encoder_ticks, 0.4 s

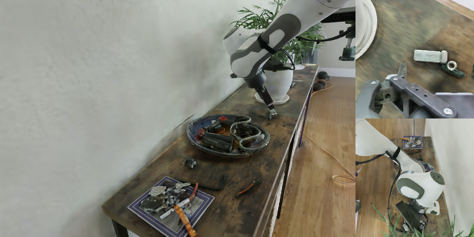R joints -23 58 -12 -68 -21 115 -51, 559 -469 57, -37 -36 -85, -56 82 -11, 88. Camera 370 433 421, 54 -72 -43, -82 -57 -7
1784,2705,1914,1277,1805,3361,1465,88

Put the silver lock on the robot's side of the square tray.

1783,2705,1917,1277,1810,3360,1465,88
